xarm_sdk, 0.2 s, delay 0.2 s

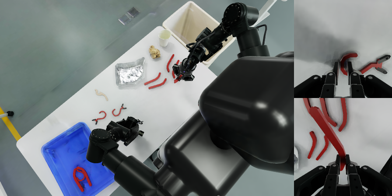R 272 -225 141, 5 15 -99, -97 -22 -9, 13. L 241 158 16, 1 0 -100, 94 34 1, 19. Camera 112 169 1121, 19 -18 -96, -67 -74 0
right.set_servo_cartesian([272.3, -224.8, 141.0, -175.0, 7.7, -76.7])
right.set_gripper_position(129)
left.set_servo_cartesian([241.2, 157.7, 16.5, 179.6, 0.0, 110.2])
left.set_gripper_position(182)

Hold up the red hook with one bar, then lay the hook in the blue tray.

right.set_servo_cartesian([275.6, -218.4, 148.3, -174.6, 7.2, -74.6])
right.set_gripper_position(0)
left.set_servo_cartesian([239.5, 158.4, 12.3, 179.8, -0.3, 110.1])
left.set_gripper_position(0)
